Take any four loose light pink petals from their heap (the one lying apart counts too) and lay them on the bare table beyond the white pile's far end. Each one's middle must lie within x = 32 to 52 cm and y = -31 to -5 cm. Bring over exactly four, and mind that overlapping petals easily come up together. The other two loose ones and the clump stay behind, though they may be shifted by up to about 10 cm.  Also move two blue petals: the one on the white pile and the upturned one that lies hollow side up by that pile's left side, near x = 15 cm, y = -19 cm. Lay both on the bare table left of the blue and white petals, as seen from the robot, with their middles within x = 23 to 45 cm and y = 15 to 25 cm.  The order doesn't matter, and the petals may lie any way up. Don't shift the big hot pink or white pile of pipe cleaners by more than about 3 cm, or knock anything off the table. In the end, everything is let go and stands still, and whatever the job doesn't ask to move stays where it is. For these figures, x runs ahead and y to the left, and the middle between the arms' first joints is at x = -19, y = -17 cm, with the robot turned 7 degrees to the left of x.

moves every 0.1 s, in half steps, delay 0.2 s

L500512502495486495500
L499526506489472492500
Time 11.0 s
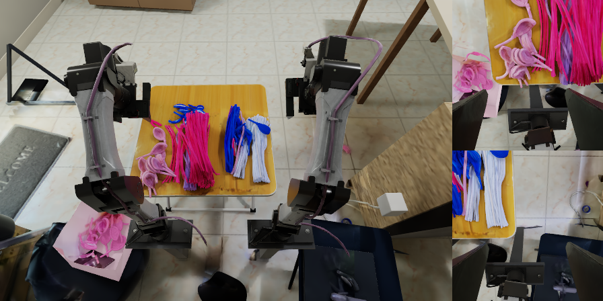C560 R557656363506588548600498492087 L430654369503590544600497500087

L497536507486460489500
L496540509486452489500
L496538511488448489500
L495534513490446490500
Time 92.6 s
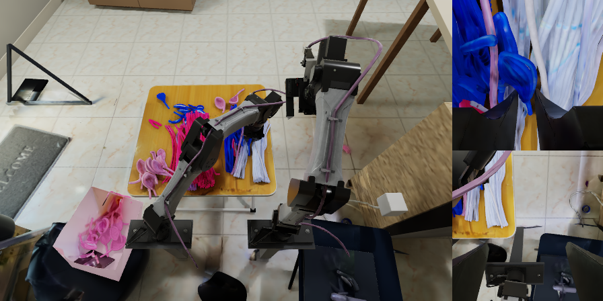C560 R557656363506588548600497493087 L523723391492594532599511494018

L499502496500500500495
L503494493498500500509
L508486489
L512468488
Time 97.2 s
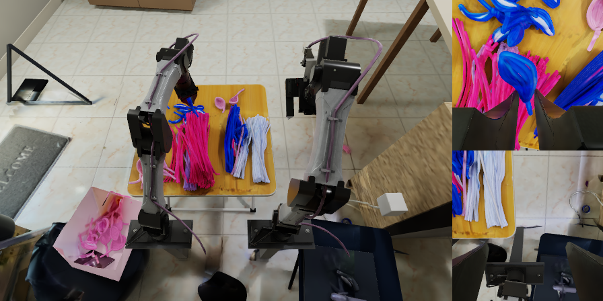C560 R557656363506588548600497493087 L459689416496594533590489543017

L426510536501492486500
L428508537505492487500
L428510535507492487500
L428514535509492487500
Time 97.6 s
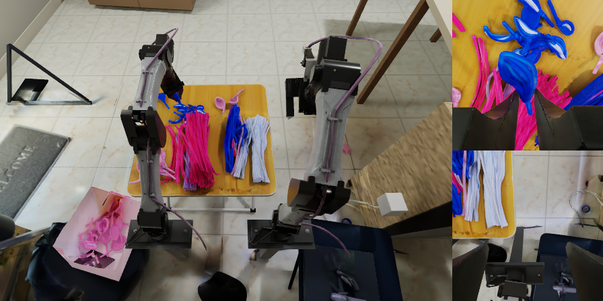C560 R557656363506588548600497493087 L445692422497595532585485551017

L432524536509492487500
L432532534507490487500
L439546529503490486500
L442556527501490486500
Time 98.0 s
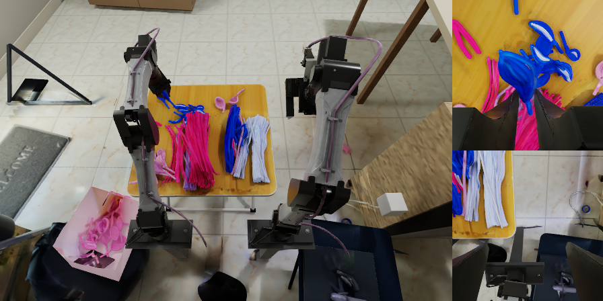C560 R557656363506588548600497493087 L433695427498593536579479558017

L448564525499490485500
L453568521497488485500
L464568519497490485500
L474560519498492487500
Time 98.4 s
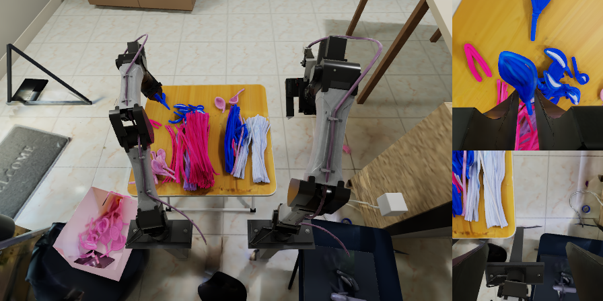C560 R557656363506588548600497493087 L425704430499594535575477563017

L482540517502494488500
L489530516502496490500
L491526513502496492500
L492530509500498492500
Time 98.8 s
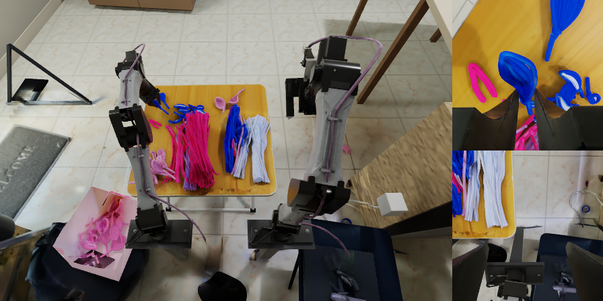C560 R557656363506588548600497493087 L421715432501595532571477567017

L490528508502498492500
L490522508502498492500
L491520504501498494500
L494526501499498494500
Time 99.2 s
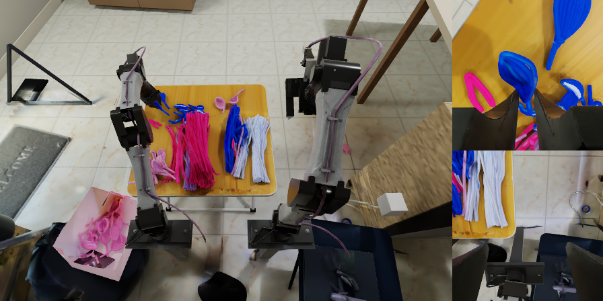C560 R557656363506588548600497493087 L420719434502595532570476567017

L494526501497500493500
L495532495495500493500
L495528495495500493500
L494514497499500494500
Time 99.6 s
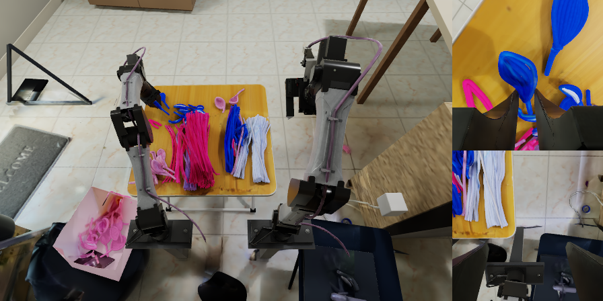C560 R557656363506588548600497493087 L420722435502595532570476568017

L494506499
L494506497499500494500
L494508497499500494500
L494506497499500494500
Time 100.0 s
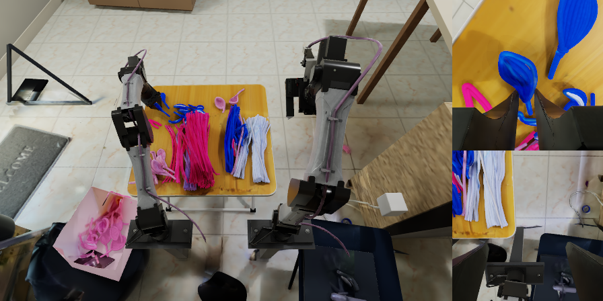C560 R557656363506588548600497493087 L420723435502595531570476568017

L494506497
L498508498
L500506498
hold
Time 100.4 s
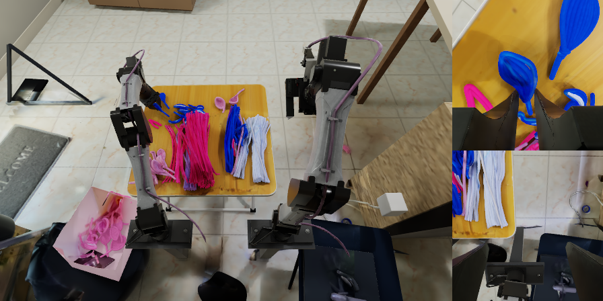C560 R557656363506588548600497493087 L419723434504595531569475568017

hold
hold
hold
R478510496498496498500 L500500500500500500514
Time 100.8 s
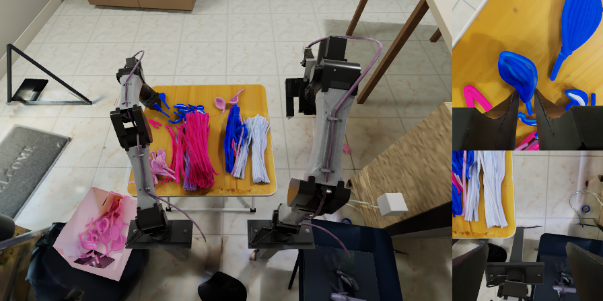C560 R557656363506588548600497493087 L419724434504595531568474568017

R454522493499490496500 L500500500500500500513
R435532487498486491500 L499474494502500502507
R430532482498488491500 L496450487
R430532480498492489500 L485430475
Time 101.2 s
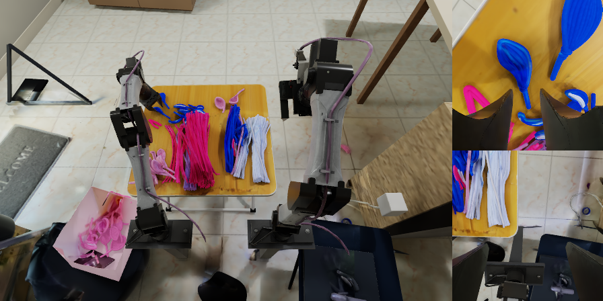C560 R550659363503588547600496501087 L419724434505595531568475568030

R434534483498494489500 L469406472505498505500
R436536485498494489500 L450394464509496508500
R436538485498494489500 L439392460512494511500
R436538485498494489500 L436402453512494512500
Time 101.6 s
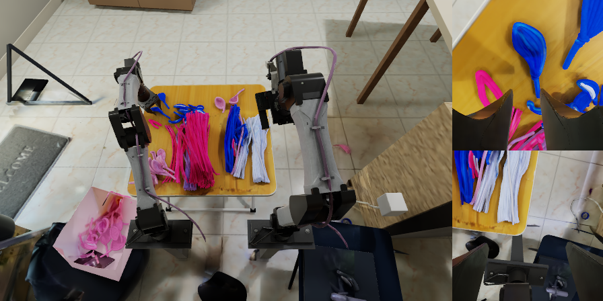C560 R539664361503589546599491511087 L418722429505597525567478571030

R436536485500496490500 L437416449509496514500
R438534486500496490500 L437428445506498513500
R435536487500494490500 L435432445505498515500
R435540489500494490500 L434430442505496515500
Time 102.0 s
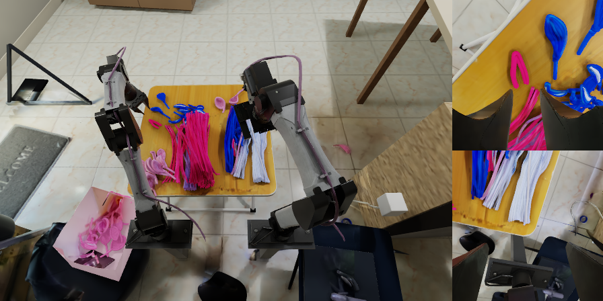C560 R524671358503590544596486523087 L407710420502596526565479573030

R434544491498494487500 L434428440505496515500
R434546491496494487500 L437426439505498517500
R432546493496494487500 L439428437503498517500
R432546493498492487500 L439432435501498516500
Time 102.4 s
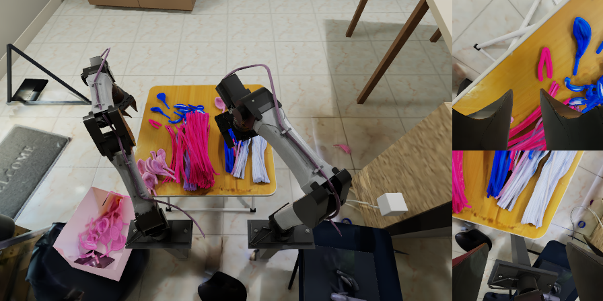C560 R512676355502590544593482532087 L397704411497596526563481576030

R432546491498492487500 L439434435501498515500
R432544491498492489500 L437436435503496515500
R430544493498492489500 L437434435503496517500
R428542494500490490500 L440434433503498517500
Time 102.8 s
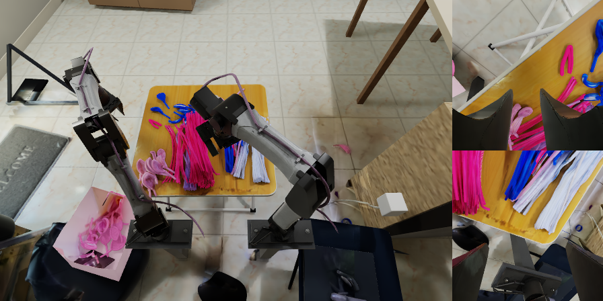C560 R500683353504591542588477541087 L387698402493597525561484578030

R425536496502490492500 L442432434501498516500
R421528497505488495490 L442434432501498516500
R419524498505488495490 L439432435503498517500
R419526498505488495487 L436424441506498520500
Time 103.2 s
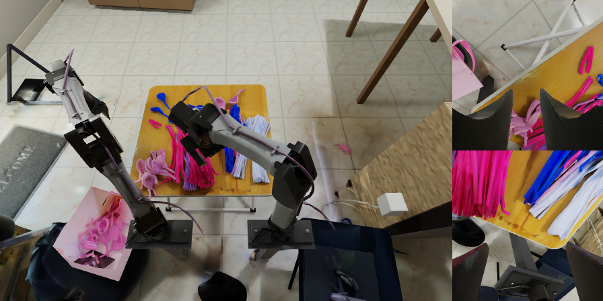C560 R488691350506592539582473550083 L378693392490597522559488580030

R418528500503488494492 L436416441506498520500
R419530498503488494486 L435412445508498522500
R417530498503488496490 L435412445508498524500
R417530496503486496483 L436416443508498524500
